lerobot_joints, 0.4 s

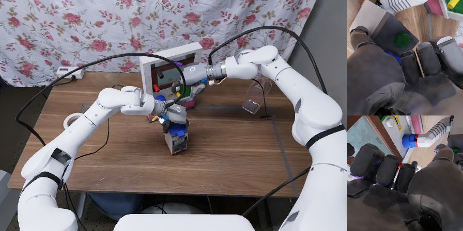R joints 36 -34 -100 -51 -20 61 -1, 606 -28 269, 2 20 -98, -49 -85 -19, 50, tips -44 -138 235, -40 -198 236, -13 -144 135, 8 -147 132, 29 -154 129. L joints 9 37 47 -96 51 -49 -35, 519 5 165, 33 13 -94, 40 -92 1, 73, tips -69 125 226, -71 213 225, -25 147 126, -5 153 128, 13 161 121. Camera -9 17 968, 59 -1 -81, 1 -100 2
{"right_j1.pos": 35.6, "right_j2.pos": -33.5, "right_j3.pos": -99.6, "right_j4.pos": -50.6, "right_j5.pos": -20.0, "right_j6.pos": 60.8, "right_j7.pos": -0.9, "right_grip.pos": 53, "right_thumb_x.pos": -44.4, "right_thumb_y.pos": -138.0, "right_thumb_z.pos": 234.7, "right_index_x.pos": -40.4, "right_index_y.pos": -198.5, "right_index_z.pos": 236.3, "right_middle_x.pos": -12.7, "right_middle_y.pos": -143.5, "right_middle_z.pos": 134.6, "right_ring_x.pos": 7.8, "right_ring_y.pos": -147.0, "right_ring_z.pos": 131.7, "right_little_x.pos": 28.6, "right_little_y.pos": -153.7, "right_little_z.pos": 128.9, "left_j1.pos": 8.7, "left_j2.pos": 36.9, "left_j3.pos": 46.6, "left_j4.pos": -96.3, "left_j5.pos": 50.9, "left_j6.pos": -49.4, "left_j7.pos": -35.1, "left_grip.pos": 76, "left_thumb_x.pos": -69.0, "left_thumb_y.pos": 124.6, "left_thumb_z.pos": 225.7, "left_index_x.pos": -70.7, "left_index_y.pos": 212.8, "left_index_z.pos": 225.4, "left_middle_x.pos": -24.9, "left_middle_y.pos": 147.3, "left_middle_z.pos": 126.0, "left_ring_x.pos": -5.1, "left_ring_y.pos": 153.5, "left_ring_z.pos": 128.1, "left_little_x.pos": 12.8, "left_little_y.pos": 160.8, "left_little_z.pos": 120.5}

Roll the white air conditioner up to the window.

{"right_j1.pos": 35.6, "right_j2.pos": -33.5, "right_j3.pos": -99.6, "right_j4.pos": -50.6, "right_j5.pos": -20.0, "right_j6.pos": 60.8, "right_j7.pos": -0.9, "right_grip.pos": 56, "right_thumb_x.pos": -44.4, "right_thumb_y.pos": -138.1, "right_thumb_z.pos": 234.7, "right_index_x.pos": -40.3, "right_index_y.pos": -198.2, "right_index_z.pos": 236.3, "right_middle_x.pos": -12.7, "right_middle_y.pos": -143.6, "right_middle_z.pos": 134.5, "right_ring_x.pos": 7.8, "right_ring_y.pos": -147.0, "right_ring_z.pos": 131.7, "right_little_x.pos": 28.6, "right_little_y.pos": -153.7, "right_little_z.pos": 128.9, "left_j1.pos": 8.4, "left_j2.pos": 36.8, "left_j3.pos": 46.9, "left_j4.pos": -96.0, "left_j5.pos": 51.0, "left_j6.pos": -49.4, "left_j7.pos": -35.4, "left_grip.pos": 97, "left_thumb_x.pos": -71.7, "left_thumb_y.pos": 116.7, "left_thumb_z.pos": 224.2, "left_index_x.pos": -74.5, "left_index_y.pos": 222.6, "left_index_z.pos": 222.9, "left_middle_x.pos": -24.9, "left_middle_y.pos": 147.3, "left_middle_z.pos": 126.0, "left_ring_x.pos": -5.1, "left_ring_y.pos": 153.5, "left_ring_z.pos": 128.1, "left_little_x.pos": 12.8, "left_little_y.pos": 160.8, "left_little_z.pos": 120.5}
